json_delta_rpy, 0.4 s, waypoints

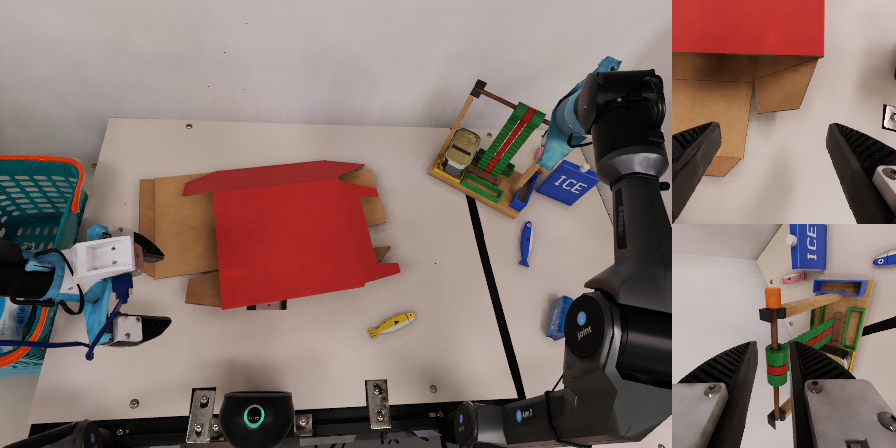R 440 -444 247, 56 -38 -74, -62 41 -67, 27. L 221 200 89, 16 -59 -79, -98 -19 -5, 91. Camera 2 -1 711, 47 -12 -88, -5 -99 10

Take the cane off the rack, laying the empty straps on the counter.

{"right": {"position": {"x": 26.0, "y": -13.2, "z": -31.2}, "rotation": {"roll": 1.1, "pitch": 0.9, "yaw": 0.0}, "grip": 0.28}, "left": {"position": {"x": -0.2, "y": 0.0, "z": -0.2}, "grip": 1.00}}
